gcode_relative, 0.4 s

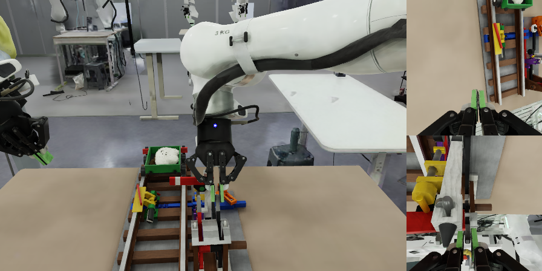R 407 -56 170, -50 -3 -87, 7 -100 0, 9. L 450 314 238, 21 -40 -89, -1 -91 41, 0. Camera -108 -34 557, 90 1 -43, 1 -100 -1

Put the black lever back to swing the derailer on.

T1 G91 G1 X-2.7 Y0.8 Z1.9 A0.1 B-1.6 C0.0 S21.8
T2 G91 G1 X0.0 Y0.0 Z0.0 A0.0 B0.0 C0.0 S0.0
